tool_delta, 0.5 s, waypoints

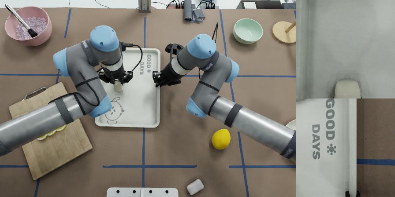R 53 771 348, -39 92 -1, 92 39 -3, 12. L -124 763 349, 0 100 0, 100 0 1, 30. Camera 794, 1 94 34, 100 -1 0

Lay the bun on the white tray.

R500500500500500500488 L498502507500500501527
